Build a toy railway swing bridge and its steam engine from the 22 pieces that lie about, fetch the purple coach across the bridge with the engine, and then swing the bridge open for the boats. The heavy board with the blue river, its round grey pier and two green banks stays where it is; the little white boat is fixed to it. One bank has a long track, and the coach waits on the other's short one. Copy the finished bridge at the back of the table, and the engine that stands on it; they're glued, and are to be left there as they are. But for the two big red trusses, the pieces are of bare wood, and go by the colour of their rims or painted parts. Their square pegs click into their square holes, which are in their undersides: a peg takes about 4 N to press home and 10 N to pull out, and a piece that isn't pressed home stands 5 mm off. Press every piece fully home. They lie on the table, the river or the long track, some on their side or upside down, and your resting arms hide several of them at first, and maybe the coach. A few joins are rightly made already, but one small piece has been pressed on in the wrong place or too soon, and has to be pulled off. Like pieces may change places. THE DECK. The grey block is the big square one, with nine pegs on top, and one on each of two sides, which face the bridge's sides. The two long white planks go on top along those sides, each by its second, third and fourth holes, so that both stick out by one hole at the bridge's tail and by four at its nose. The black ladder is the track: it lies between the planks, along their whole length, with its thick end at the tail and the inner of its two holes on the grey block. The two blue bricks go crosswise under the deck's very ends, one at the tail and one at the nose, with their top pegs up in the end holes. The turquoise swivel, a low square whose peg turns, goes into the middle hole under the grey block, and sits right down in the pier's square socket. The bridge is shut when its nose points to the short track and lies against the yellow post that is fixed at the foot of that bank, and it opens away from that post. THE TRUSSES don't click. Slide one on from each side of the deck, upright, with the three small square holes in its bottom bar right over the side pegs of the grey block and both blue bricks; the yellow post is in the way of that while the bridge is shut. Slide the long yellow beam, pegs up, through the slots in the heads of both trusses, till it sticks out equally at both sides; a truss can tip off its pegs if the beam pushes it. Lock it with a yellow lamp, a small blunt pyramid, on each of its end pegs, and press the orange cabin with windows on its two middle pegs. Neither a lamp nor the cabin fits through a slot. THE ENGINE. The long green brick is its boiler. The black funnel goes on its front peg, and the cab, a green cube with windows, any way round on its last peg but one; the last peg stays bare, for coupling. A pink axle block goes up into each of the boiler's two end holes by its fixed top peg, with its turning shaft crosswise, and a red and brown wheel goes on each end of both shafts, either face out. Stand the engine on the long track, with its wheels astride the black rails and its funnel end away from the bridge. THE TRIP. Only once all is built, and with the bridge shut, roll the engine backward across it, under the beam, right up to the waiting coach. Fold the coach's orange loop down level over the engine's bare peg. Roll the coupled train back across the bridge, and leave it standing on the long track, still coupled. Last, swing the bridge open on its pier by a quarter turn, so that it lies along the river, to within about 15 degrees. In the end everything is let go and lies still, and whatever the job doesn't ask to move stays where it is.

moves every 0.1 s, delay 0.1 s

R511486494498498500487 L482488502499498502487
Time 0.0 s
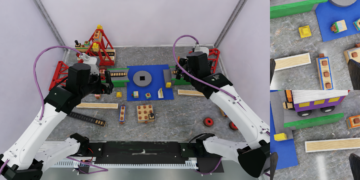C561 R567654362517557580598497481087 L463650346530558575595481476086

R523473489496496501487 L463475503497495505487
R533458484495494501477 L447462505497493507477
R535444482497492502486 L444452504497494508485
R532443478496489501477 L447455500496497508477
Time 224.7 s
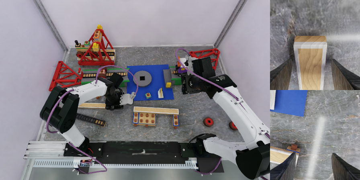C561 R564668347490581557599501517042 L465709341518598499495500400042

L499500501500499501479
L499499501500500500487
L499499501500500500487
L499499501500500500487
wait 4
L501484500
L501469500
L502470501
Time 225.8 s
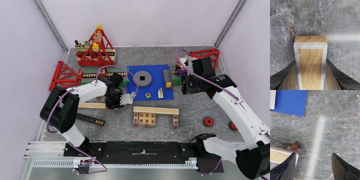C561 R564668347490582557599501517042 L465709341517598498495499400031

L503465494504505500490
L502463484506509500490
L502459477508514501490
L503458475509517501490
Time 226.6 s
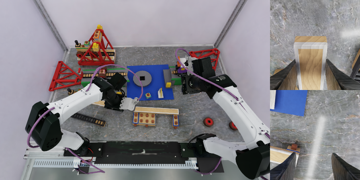C561 R564668347490582557599501517042 L470690332517598505473510404031

L511478488513525504490
L513480493514525503490
L516481495514525503490
L517482496515524503490
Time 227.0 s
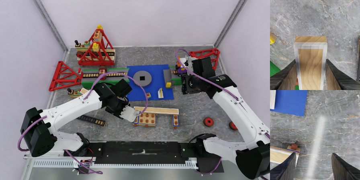C561 R564668347490582557599501517042 L475685327515598510449517415031

L519482497515525502490
L520480499516525501490
L522478500517525500490
L524478501518525499490
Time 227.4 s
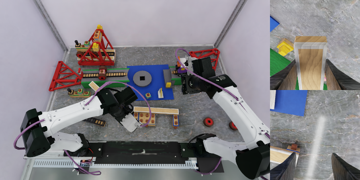C561 R564668347490582557599501517042 L480683323515598515429521432031

L526477501518525499490
L527477501518525498490
R486496500498502498500 L526479503517522498490
R472491500497504496500 L525480504516520497490
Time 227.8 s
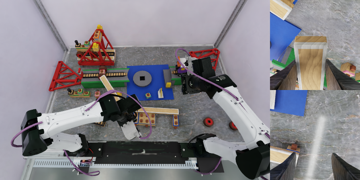C561 R564668347490582557599501517042 L487680320517596522414525455031

R460485501497506494500 L524481505515518496490
R471481504501508496500 L519483506512513496490
R477479505503512495506 L521488507512512496490
R478480503503514493506 L524492507512512496490
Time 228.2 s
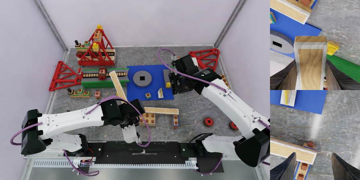C561 R552667346492585551598497520043 L492678320521594527408528472031

R469478505504514491505 L529495507512514497490
R475483504504511494500 L523498506510511498490
R479483503505513493506 L522502507509510499490
R480481503507514492506 L522504507510510498490
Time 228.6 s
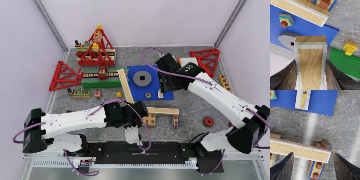C561 R541664346501586551598490516049 L498678320525592531406531484031

R470476506509513491505 L526506507510511498490
R476482503508510493500 L520505506509509498490
R481483503509510493500 L522503507509509498490
R482481503512511492500 L523503507509509497490
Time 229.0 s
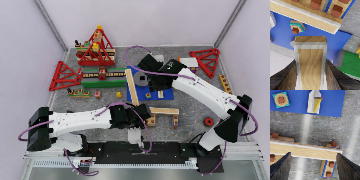C561 R530662346509584554598482511054 L504681321527591532405531494031

R471476506514510491500 L527505508510510498490
R463477504517508491500 L521504506508508498490
R466478504517507491500 L514500506507505497490
R475478505518507492500 L508495505506503497490
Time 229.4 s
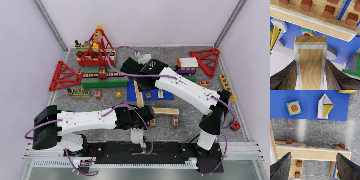C561 R517658347516578560597475506054 L509684322529589534405530502031

R485478506516507494500 L506493504505502497490
R490482506516506495500 L505494504505501497490
R492485506515505496500 L504494504504501497490
R491487506515504496500 L503495503504501498490
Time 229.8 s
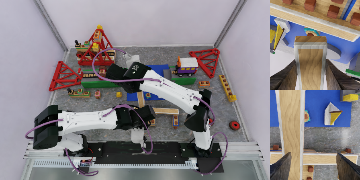C561 R508656347521571567595470502054 L510684322531588535405531504031

R489488505514503497500 L502495502503501498490
R491487506513503498500 L501495501
R494487506512503499500 L500496500
R495486506512503499500 L500496500
